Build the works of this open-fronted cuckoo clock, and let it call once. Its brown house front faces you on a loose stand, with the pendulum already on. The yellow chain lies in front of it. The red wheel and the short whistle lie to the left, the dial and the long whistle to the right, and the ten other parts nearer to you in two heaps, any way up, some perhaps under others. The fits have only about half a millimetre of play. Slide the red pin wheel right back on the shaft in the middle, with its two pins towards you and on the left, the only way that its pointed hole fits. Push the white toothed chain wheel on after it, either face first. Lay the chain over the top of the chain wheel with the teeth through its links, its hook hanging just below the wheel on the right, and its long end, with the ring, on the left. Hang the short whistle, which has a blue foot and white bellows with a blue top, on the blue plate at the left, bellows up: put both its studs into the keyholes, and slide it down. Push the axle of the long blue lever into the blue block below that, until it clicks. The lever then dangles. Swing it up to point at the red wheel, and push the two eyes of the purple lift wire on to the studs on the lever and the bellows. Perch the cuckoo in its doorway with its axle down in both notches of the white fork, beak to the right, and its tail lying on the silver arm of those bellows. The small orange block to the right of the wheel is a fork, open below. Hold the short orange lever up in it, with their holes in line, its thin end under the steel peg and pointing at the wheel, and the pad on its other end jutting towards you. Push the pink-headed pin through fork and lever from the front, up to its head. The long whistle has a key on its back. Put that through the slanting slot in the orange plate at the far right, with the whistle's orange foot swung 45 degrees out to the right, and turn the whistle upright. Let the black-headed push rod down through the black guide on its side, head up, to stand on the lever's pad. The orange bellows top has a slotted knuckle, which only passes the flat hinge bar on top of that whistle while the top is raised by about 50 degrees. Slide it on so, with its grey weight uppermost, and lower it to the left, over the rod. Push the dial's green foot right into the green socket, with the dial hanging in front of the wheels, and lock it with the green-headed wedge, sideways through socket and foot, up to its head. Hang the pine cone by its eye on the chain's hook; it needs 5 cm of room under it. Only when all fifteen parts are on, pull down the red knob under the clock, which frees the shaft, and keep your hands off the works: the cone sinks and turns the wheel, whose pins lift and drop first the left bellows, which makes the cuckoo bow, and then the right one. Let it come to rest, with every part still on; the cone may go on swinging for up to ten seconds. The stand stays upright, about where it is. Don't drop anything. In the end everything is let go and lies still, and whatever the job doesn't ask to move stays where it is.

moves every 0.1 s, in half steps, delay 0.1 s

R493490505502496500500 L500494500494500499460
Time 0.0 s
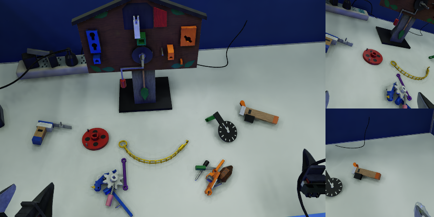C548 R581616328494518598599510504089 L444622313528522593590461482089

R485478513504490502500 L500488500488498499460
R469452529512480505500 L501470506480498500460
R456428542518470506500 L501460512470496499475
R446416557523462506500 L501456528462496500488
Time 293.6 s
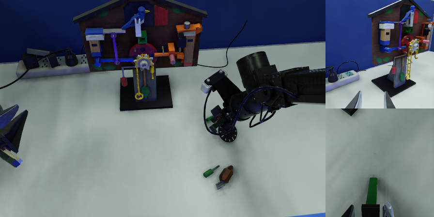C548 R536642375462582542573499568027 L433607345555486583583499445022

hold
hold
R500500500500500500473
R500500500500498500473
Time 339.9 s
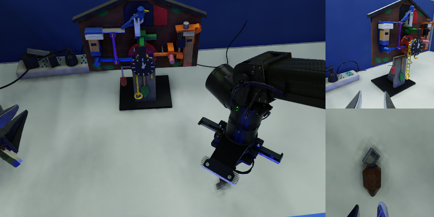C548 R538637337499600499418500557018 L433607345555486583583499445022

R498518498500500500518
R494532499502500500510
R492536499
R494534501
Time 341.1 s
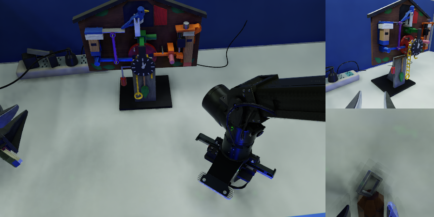C548 R538650335499600498418500557035 L433607345555486583583499445022

R497506506
R500504504
R500502504
hold
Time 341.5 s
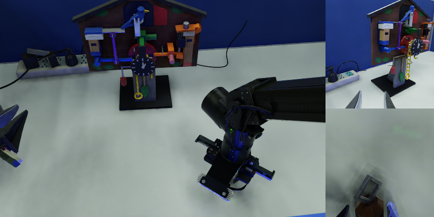C548 R538651335499600498418500557035 L433607345555486583583499445022

R498500504
hold
R500500504
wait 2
R500500502500500498465
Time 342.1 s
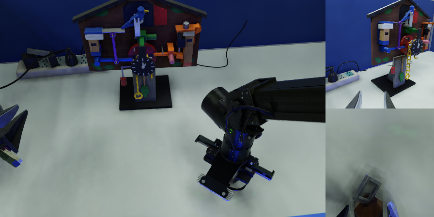C548 R538651335499600499418500557035 L433607345555486583583499445022

R500500502500500498465
R502500500500500500478
R502500500500500500478
R500500500500500500478
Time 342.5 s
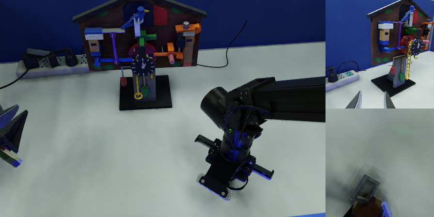C548 R538651335499600499418500557024 L433607345555486583583499445022

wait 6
R500496500
R500494500
R500480500
R500466500
R497448506502502500490
R497438510506502501490
R489448527516510500490
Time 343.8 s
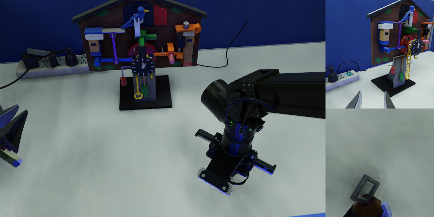C548 R537643337499600500418499558024 L433607345555486583583499445022

R479460544524516498490
R463482571538528502490
R451496591548536505490
R442500599553542511490
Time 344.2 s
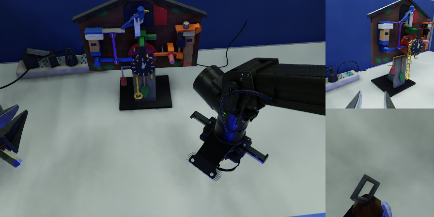C548 R531640347501598520427487567024 L433607345555486583583499445022

R438492598556544518490
R438480594558546524490
R439474588557546528490
R440466578557546534490
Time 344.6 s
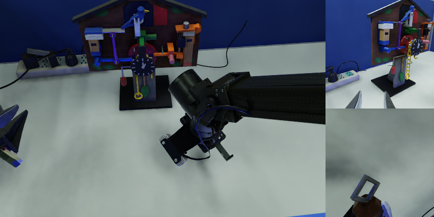C548 R520641361501586550448457574024 L433607345555486583583499445022

R440462572554544538490
R443456563554542542490
R446454557552542545490
R449450549551542549490
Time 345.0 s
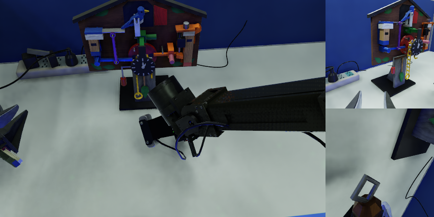C548 R510638371500567574478428566024 L433607345555486583583499445022

R453450544549540551490
R458446540549540555490
R460446538546538559490
R467450533546536561490
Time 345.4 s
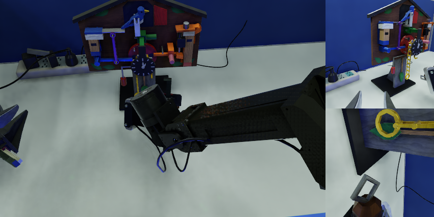C548 R501634377502546589514412546024 L433607345555486583583499445022

R469452527544536563490
R474454517544534565490
R479454512542532567490
R485458505542532567490
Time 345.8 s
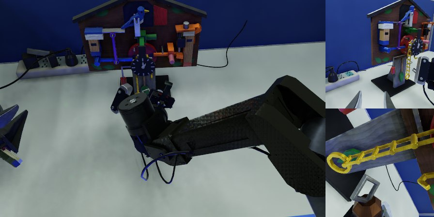C548 R496631379507526596550416519024 L433607345555486583583499445022

R490462499539530568490
R493468491537528570490
R495472487537528572490
R500478484537526572490
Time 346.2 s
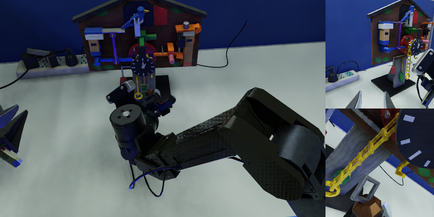C548 R494628378517510598579439493024 L433607345555486583583499445022

R504484480535526572490
R506488479533524572490
R508492477531522569490
R507494489526516559490
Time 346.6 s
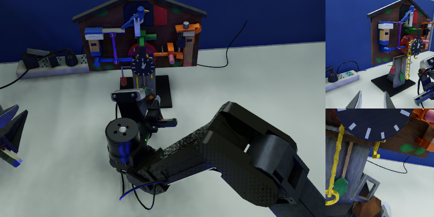C548 R495629374529501596593476472024 L433607345555486583583499445022

R506496503521512546490
R500492518515506530490
R499488526510504519490
R501486528505502513490
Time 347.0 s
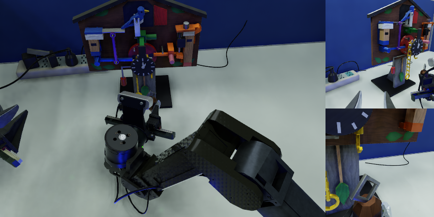C548 R495630375534499594594496465024 L433607345555486583583499445022

R500488524503500506490
R494490516504498504490
R495488512505498507490
R495490506503498506490
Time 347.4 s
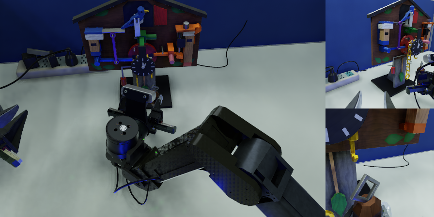C548 R496630378536499593593498464024 L433607345555486583583499445022

R496490504504498504490
R496488504504498504490
R496486504503498506490
R496486504505498507490
